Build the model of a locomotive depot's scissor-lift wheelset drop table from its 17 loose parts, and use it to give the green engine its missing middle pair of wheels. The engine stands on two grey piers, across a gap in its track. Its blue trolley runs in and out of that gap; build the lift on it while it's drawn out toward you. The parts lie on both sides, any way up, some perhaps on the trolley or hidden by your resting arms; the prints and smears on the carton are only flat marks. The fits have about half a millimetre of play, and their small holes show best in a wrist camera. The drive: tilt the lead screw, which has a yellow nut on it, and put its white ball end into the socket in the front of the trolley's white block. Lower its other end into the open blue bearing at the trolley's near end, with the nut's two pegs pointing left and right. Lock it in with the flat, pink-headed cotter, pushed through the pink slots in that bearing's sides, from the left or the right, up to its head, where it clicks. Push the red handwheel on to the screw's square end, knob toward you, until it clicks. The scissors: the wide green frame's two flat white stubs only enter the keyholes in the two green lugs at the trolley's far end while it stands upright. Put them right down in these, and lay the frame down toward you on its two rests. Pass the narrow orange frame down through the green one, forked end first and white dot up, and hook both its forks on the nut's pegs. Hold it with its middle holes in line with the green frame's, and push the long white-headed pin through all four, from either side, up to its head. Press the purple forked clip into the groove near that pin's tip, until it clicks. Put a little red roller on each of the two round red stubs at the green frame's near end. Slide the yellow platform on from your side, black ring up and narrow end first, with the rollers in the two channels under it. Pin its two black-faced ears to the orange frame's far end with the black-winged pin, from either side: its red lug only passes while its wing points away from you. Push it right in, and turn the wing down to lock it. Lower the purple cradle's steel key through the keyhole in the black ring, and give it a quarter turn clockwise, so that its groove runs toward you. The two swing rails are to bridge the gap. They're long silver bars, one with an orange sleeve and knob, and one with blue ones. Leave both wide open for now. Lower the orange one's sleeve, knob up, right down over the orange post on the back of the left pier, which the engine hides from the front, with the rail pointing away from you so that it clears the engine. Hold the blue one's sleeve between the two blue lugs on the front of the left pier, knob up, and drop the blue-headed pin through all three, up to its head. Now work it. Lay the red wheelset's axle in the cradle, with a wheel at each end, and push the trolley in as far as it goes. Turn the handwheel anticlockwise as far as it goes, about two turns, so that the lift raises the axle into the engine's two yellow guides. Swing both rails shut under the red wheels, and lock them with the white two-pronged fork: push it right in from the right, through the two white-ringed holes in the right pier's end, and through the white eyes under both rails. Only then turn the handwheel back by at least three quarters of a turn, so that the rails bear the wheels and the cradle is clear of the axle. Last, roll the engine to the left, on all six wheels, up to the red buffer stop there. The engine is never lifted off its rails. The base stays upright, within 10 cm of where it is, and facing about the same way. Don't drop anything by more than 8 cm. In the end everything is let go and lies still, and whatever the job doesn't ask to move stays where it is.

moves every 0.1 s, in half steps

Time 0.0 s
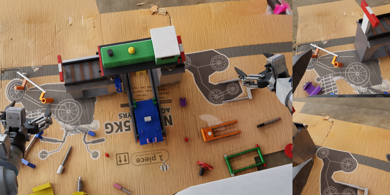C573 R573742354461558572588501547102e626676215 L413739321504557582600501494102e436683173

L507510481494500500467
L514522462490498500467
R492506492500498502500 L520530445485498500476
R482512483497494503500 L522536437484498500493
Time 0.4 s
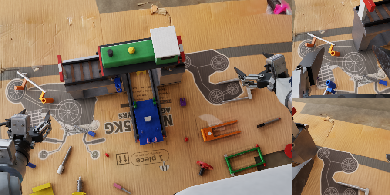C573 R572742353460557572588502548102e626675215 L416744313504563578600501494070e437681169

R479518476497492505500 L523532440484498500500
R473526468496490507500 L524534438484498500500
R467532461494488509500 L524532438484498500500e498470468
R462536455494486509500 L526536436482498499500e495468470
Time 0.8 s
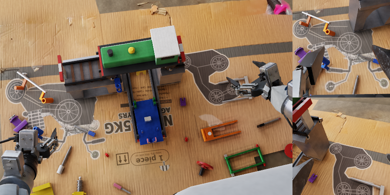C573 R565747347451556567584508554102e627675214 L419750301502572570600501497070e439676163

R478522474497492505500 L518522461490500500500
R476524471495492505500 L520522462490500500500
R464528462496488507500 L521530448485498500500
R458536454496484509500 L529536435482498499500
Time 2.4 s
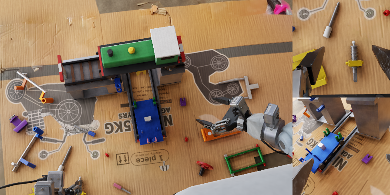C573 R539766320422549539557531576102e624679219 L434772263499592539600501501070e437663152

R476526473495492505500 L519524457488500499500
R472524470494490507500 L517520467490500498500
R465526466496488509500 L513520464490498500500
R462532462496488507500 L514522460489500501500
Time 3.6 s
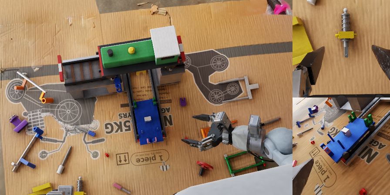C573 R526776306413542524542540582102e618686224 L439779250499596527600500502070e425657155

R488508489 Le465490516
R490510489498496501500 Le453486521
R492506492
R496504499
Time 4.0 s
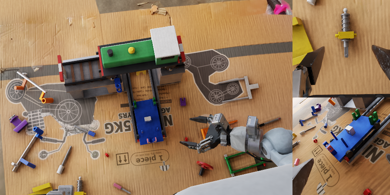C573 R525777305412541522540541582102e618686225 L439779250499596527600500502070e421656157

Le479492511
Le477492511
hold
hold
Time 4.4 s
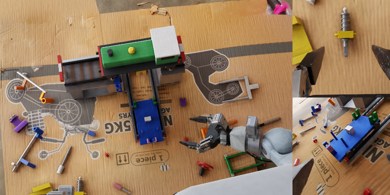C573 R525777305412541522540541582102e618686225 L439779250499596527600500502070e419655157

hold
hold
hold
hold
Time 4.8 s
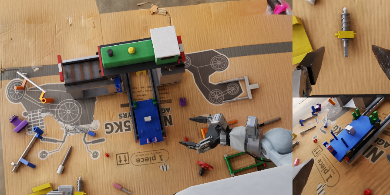C573 R524777305412541522539541582102e617687225 L439779250499596527600500502070e418656158

hold
L500528508
L499552514
L498542510e480520530
L499536506500502500500e473512532
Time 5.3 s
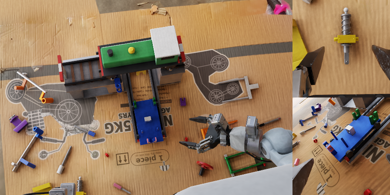C573 R524777305412541522539541582102e617687225 L439787252499596527600500502070e417660162

L498536508
L501536504
L501526504
L501520504e479506526
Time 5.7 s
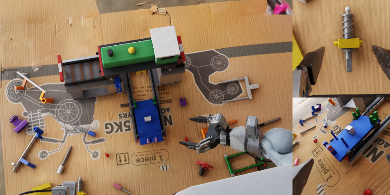C573 R524777305412541522539541582102e617687225 L439793253500596527600500502070e416663166

L501518504e472502528
L497516503
L501516502
L501510502
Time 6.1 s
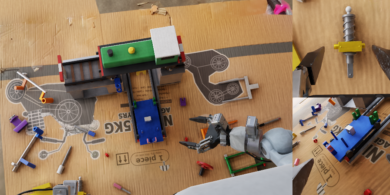C573 R524777305412541522539541582102e617687225 L438796254499596527600500501070e413664169

L501510502e485502517
L501512504e482502522
L499510504
L502506500501500502460
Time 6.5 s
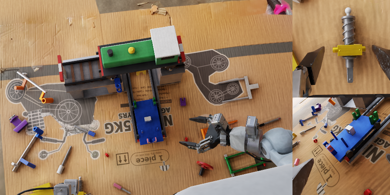C573 R524777305412541522539541582102e617687225 L438797255499596527600501501065e411665172

L500502498501500502460
L503502497500500500460e495498505
L501500496498500500460
L503500497498500500460
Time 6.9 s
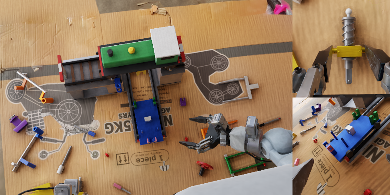C573 R524777305412541522539541582102e617687225 L438797255499596527600501501046e411665172

L500500498500500500460
hold
hold
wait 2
Le477492519
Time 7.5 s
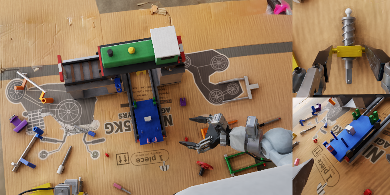C573 R524777305412541522539541582102e617687225 L438797255499596528600501502046e410664173

Le457484541
Le450482551
Le451482556
Le449480563
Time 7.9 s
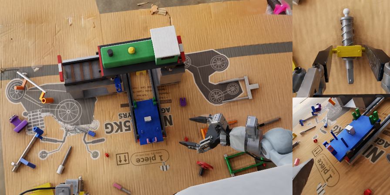C573 R524777305412541522539541582102e617687225 L439797255499596528600500501046e402662181

L495500497e445476571
L491500494e446474577
L488500491e449472580
L484500490e452472583
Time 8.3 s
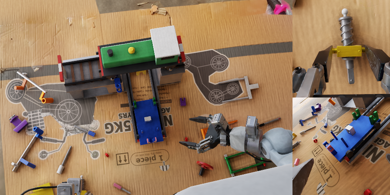C573 R524777305412541522539541582102e617687225 L441797256500596528600500500046e395659192

L482500489e456472586
L480500489e458472593
L480500489e460470603
L480500489e463470612
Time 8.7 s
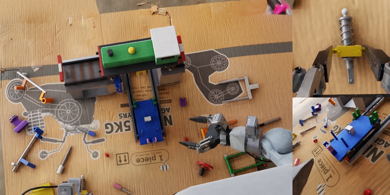C573 R524777305412541522539541582102e617687225 L442797256501596529600499500046e391657202

L476500488e465468623
L469500484497496505490e470468604
L462500480497496505490e474470586
L458500479497496505490
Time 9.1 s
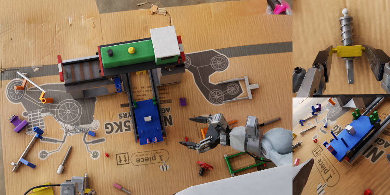C573 R524777305412541522539541582102e617687225 L444797257503596529600497499046e389656211

L454500478496496507490
L453500480496494507490e485476542
L455500481496494507490e485478542
L455500481496494507490
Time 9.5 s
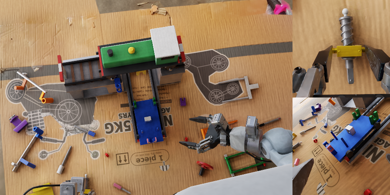C573 R524777305412541522539541582102e617687225 L444797257503596529600497498046e388655215

L455500481496492507490
L455500481498494508490
L455500481498494508490
L455500481496492507490
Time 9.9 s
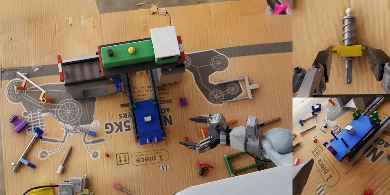C573 R524777305412541522539541582102e617687225 L442797257501596529600499500046e387655215

L468500482497496505490
L484502483
L493482486
L496460491496500501490
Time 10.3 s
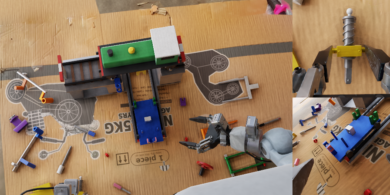C573 R524777305412542522539541582102e617687225 L438795255499596527600501501046e386652216

L519440507486496499490
L539430524476492496490
L557440553483494496490
L557458562488496497490
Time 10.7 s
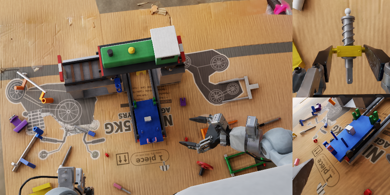C573 R524777305412542522539541582102e617687225 L445785258499599512600501506046e385650219

L558472550489498495490
L553476551493498496490
L553478552494498499490
L554480549492498498490
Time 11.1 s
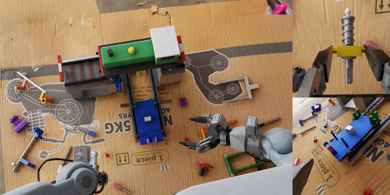C573 R524777305412542522539541582102e617687225 L456780267501600505600499507046e388656227

L553482551492498498490
L549484551494498500490
L549484550494498499490
L551484550494498499490
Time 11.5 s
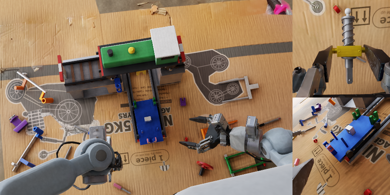C573 R524777305412542522539541582102e617687225 L467777276502600499600498509046e394664237

L549484551494498500490
L549484550494498500490
L547486549492496500490
L549486550492496500490e537508573
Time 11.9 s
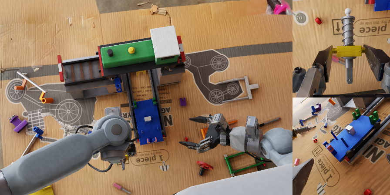C573 R524777305412542522539541582102e617687225 L478774284503600492599498511046e402669248

L547486551494498499490e536498577
L543488550494500500490
L546490547489498501490
L548490545490496500490
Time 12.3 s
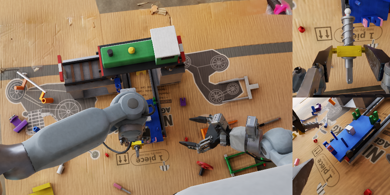C573 R524777305412542522539541582102e617687225 L489771293504599486599498512046e411670262

L547498551486494499490e553482583
L540508545482494499490e557476586
L527512548485496502490
L508510527491498504490
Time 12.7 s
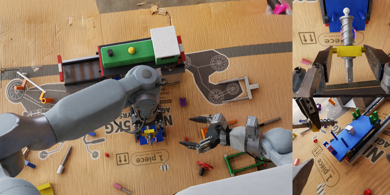C573 R524777305412542522539541582102e617687225 L498772301506597475599498515046e421668274

L501520513495498503490
L502526507494498500490e521490524
L503528503492498500490e522490526
L496522507495498503490
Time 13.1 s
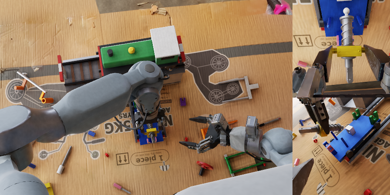C573 R524777305412542522539541582102e617687225 L500776302507596471599498516046e426668278

L496516507
L498514501
L499516498
L497518495498500501490
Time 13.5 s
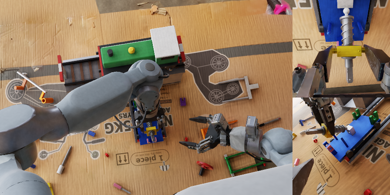C573 R524777305412542522539541582102e617687225 L500779304506595471598499517046e427669279

L497518495
L497514497
L497508497
L497504497
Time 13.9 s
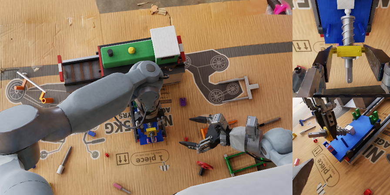C573 R524777305412542522539541582102e617687225 L500781303506595470598499517046e429670279

hold
hold
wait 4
L498502500
L497506497502498499490
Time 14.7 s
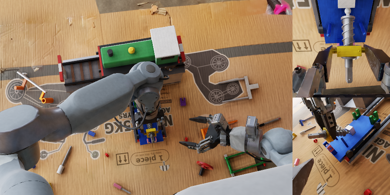C573 R524777305412542522539541582102e617687225 L500781303506595471598499517046e428670278

L496506501506498500490
L495506503510500500490
L500506502512500501490
L500506498512500501490
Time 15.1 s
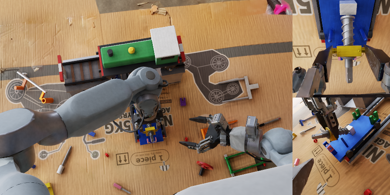C573 R524777305412542522539541582102e617687225 L499783305506597478598498518046e426670277

L501506496512500501490
L501506496512502501490
L501506494514502501490
L500508494516500504490
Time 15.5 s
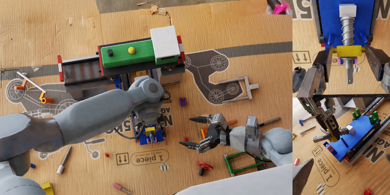C573 R524777305412542522539541582102e617687225 L499784305504599488598498518046e424671274

L502508492516500504490
L501508494516500502490
L500506494518500502490
L500508494518502502490
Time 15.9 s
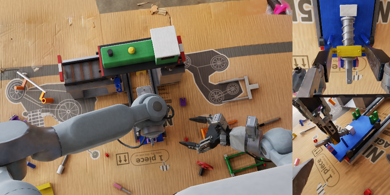C573 R524777305412542522539541582102e617687225 L499786304502600501598498518046e422672271

L501508494516502502490
L499508496516500502490
L499508496516500504490
L499508496516500504490
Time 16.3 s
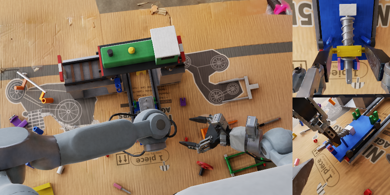C573 R524777305412542522539541582102e617687225 L499787304500599513598498518046e421674269

L499508496516500502490
L501508496516500502490
L499510496516500504490
L499510496517500504490
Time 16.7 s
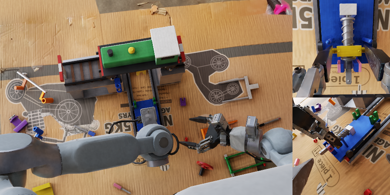C573 R524777305412542522539541582102e617687225 L499789304498597525598498518046e422676267

L501508496518500502490
L499508496516500502490
L499506496508502502490
L499502496
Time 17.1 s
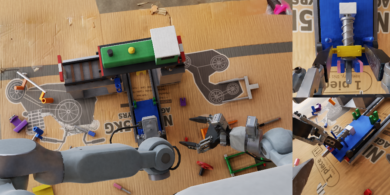C573 R524777305412542522539541582102e617687225 L499790304497594534598497517046e422678265

hold
hold
hold
L498502500500500500514
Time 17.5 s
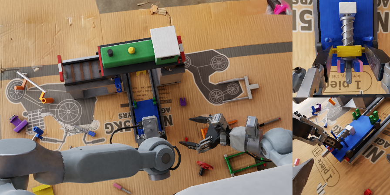C573 R524777305412542522539541582102e617687225 L499790304497594534599497517046e422678265

L498502500500500500510
L500500500500500500508
hold
hold
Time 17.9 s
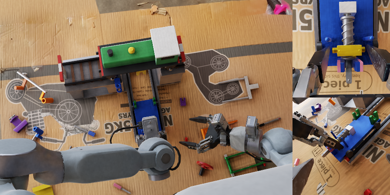C573 R524777305412542522539541582102e617687225 L499790304497594534599497517055e422678265

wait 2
L501488496
L500474492
L503454486
L504440483
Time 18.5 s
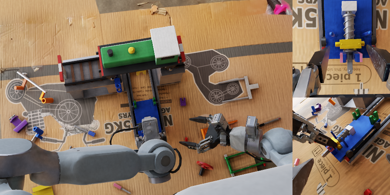C573 R524777305412542522539541582102e617687225 L499784301496594533599498517055e420676265

L507460489
L507484498
hold
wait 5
L494484490498494500508
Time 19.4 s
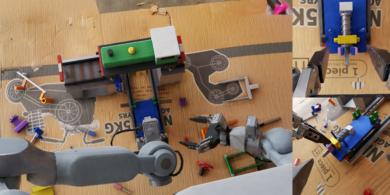C573 R524777305412542522539541582102e617687225 L499780300496594533598498518056e419675264

L489470477495488497508
L484484457490478489506
L475504444487470486500
L469518434484468488500
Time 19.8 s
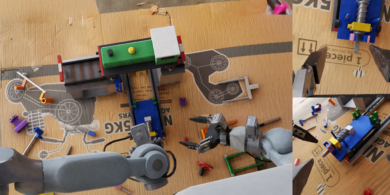C573 R524777305412542522539541582102e617687225 L494779291497596526594493535062e413674258

L470518437484466488500
L472518439485466486500
L470520439485466486500
L469520436484466488500
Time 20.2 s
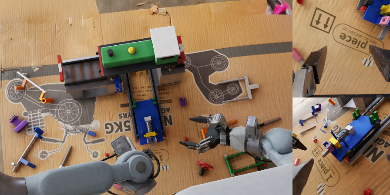C573 R524777305412542522539541582102e617687225 L488782279501599516581490558062e406674247

L468518438484466488500
L470518439485466486500
L469518443486468488500
L481512462491482494500
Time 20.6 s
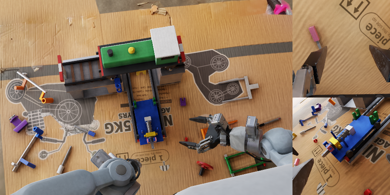C573 R524777305412542522539541582102e617687225 L481786268507600507565490575062e400671236

L487510470493484494500
L487508468492482492500
L480510464491482494500
L486510474493486494500
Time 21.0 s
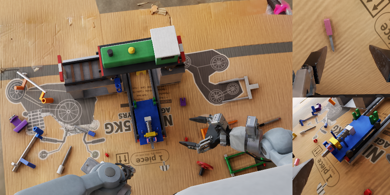C573 R524777305412542522539541582102e617687225 L479787263511599503556491583062e397669230

L494506484497492497500
L493506486497494497500
L496506484497494497500
L492506483497492497500
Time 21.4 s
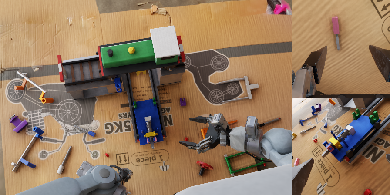C573 R524777305412542522539541582102e617687225 L477788260513599501551492586062e396668228

L494506484497492497500
L491506485496492499500
L494506484497492497500
L495504488e499500481
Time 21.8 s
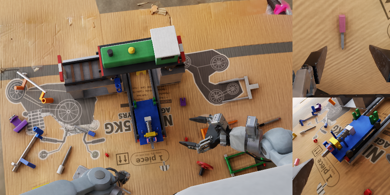C573 R524777305412542522539541582102e617687225 L476789258515599501546493588062e395667225

L496504493e501502486
L501502496
hold
L501502496
L501502496
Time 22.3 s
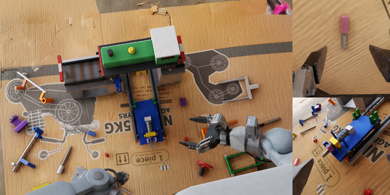C573 R524777305412542522539541582102e617687225 L476789258515599500546493589062e395667224

hold
hold
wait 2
L488498507495502495500
L477498511493502488500
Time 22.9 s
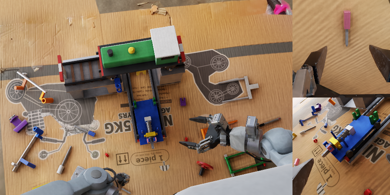C573 R524777305412542522539541582102e617687225 L476789257519598497547494588062e394666224

L464500522494500490500
L467500518496500493500
L482500514
L483500510499500498500
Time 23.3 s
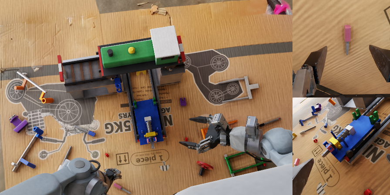C573 R524777305412542522539541582102e617687225 L471789259524597494547494588062e392663223

L488500507497500495500
L480500514497500495500
L480500514497500495500e499498487
L482500514497500495500e500500485
